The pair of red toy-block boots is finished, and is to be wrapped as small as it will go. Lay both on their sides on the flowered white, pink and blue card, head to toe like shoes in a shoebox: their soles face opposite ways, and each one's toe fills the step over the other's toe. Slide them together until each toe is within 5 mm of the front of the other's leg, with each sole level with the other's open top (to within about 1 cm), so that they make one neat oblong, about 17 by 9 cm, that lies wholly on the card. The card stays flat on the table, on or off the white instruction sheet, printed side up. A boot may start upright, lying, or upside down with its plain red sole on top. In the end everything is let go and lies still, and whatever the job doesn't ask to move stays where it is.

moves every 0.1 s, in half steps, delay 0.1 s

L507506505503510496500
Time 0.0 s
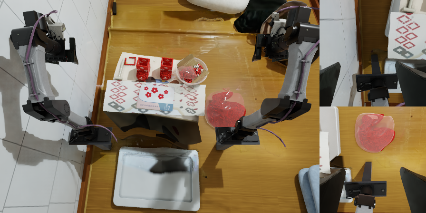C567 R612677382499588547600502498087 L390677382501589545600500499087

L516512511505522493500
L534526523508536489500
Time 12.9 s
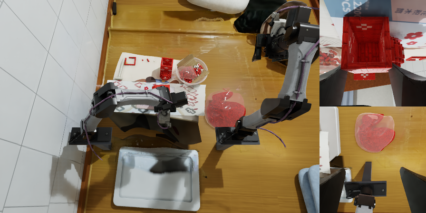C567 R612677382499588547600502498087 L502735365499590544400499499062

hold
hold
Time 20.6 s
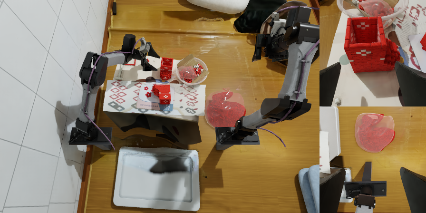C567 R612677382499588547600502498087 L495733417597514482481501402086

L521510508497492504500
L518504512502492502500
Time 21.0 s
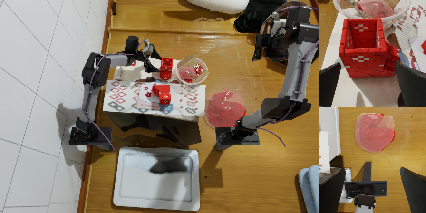C567 R612677382499588547600502498087 L498734416597515482482498402086

L518500512504494501500
L518498514506494499500
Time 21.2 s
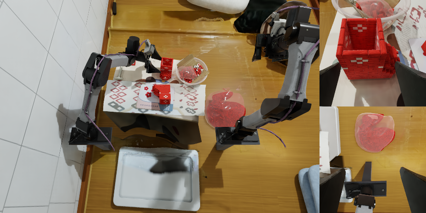C567 R612677382499588547600502498087 L499736415597515482482497402086

L511492514506494499500
L505492515504494501500
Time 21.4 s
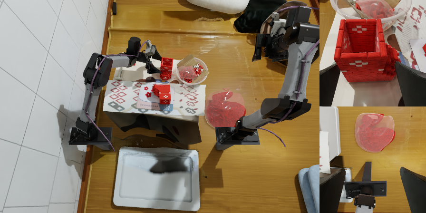C567 R612677382499588547600502498087 L500736415597515482482498402086

L503492517504494501500
L503492517506494501500
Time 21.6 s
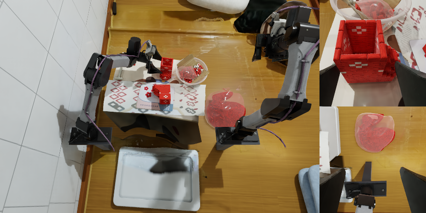C567 R612677382499588547600502498087 L500736415597515482482497402086

L503492517506494501500
L503492517506494499500
L503490515506494499500
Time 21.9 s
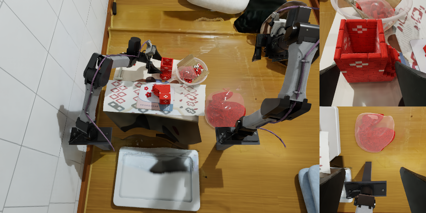C567 R612677382499588547600502498087 L500736415597516483483497401086

L504490513504496499500
L502492509
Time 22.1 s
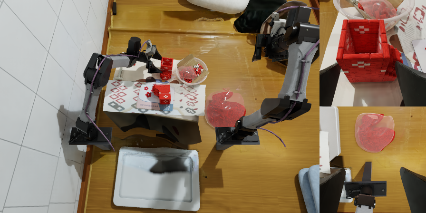C567 R612677382499588547600502498087 L500736416597516484484498401086

L502492509
L501494506
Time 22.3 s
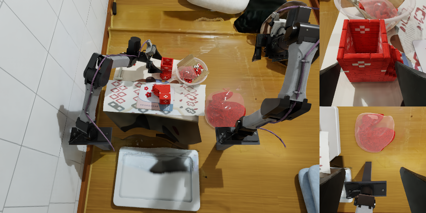C567 R612677382499588547600502498087 L501736416597516484484498401086

L501494504
L500496500
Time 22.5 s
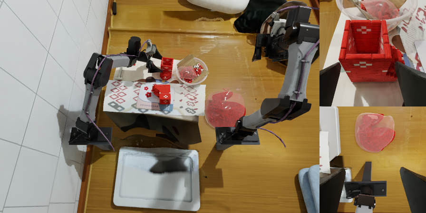C567 R612677382499588547600502498087 L501736417598516485485499401086

hold
hold
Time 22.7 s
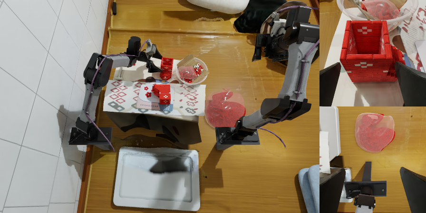C567 R612677382499588547600502498087 L501735417598516485485499401086

hold
L500498498500502500460
L500498498500502500460
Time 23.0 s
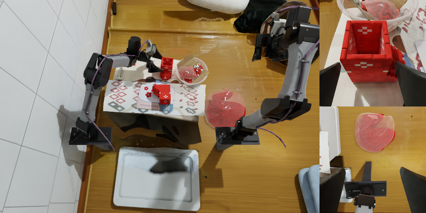C567 R612677382499588547600502498087 L501735417598516485485499401078

L500498498500502500476
L500498498500502500484
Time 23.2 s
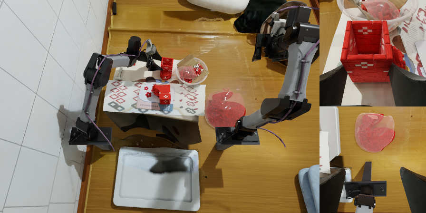C567 R612677382499588547600502498087 L501735417598516485485499401062

L500498498500502500484
L500498498502502498484
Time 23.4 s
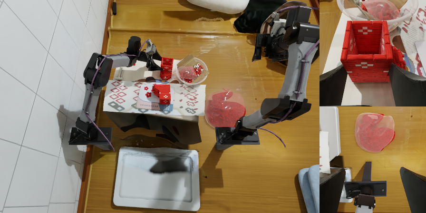C567 R612677382499588547600502498087 L501735417598516485485499401062

L500482498
L500468498
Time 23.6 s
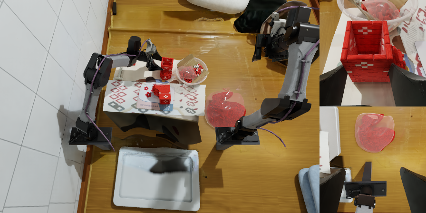C567 R612677382499588547600502498087 L501735417598516485485499401062

L498424498500500500490
L499380496500498502490
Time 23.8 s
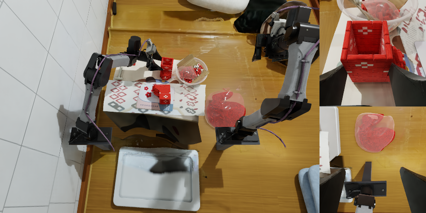C567 R612677382499588547600502498087 L501735417597517485485496401062

L492350488497488507490
L498360500510488502490
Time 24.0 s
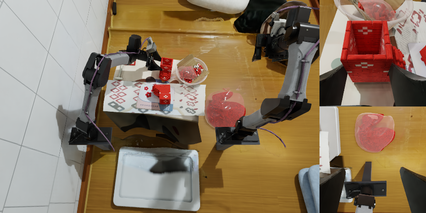C567 R612677382499588547600502498087 L499731415596521484487487402062

L496352497509482506490
L489390484497476514490
